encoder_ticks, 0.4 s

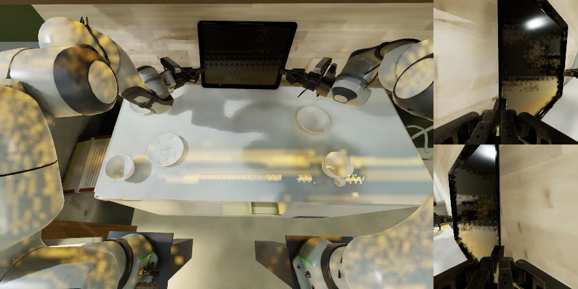R joints -20 57 8 -87 99 116 -134, 781 -281 99, 61 78 -15, 75 -63 -19, 5. L joints 2 55 -4 -91 -118 121 141, 788 116 98, 61 -78 -14, -76 -63 18, 5. Camera 84 19 709, 44 2 -90, 2 -100 -1
1816,2697,2139,1055,3174,3363,519,5,2071,2668,1999,1009,709,3430,3650,5

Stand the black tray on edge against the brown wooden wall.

1827,2715,2134,1068,3189,3374,512,0,2068,2678,2002,1012,705,3435,3653,0
